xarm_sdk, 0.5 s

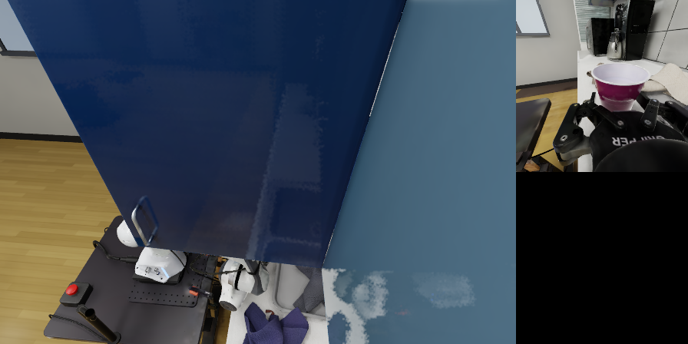R 406 106 61, 27 94 -21, 96 -27 0, 88. Camera 454 -594 1111, -6 75 -65, 100 8 0
arm.set_servo_cartesian([406.5, 106.2, 60.5, -179.4, -77.8, 73.6])
arm.set_gripper_position(850)

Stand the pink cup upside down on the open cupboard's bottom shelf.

arm.set_servo_cartesian([407.5, 111.4, 57.1, -180.3, -77.1, 74.7])
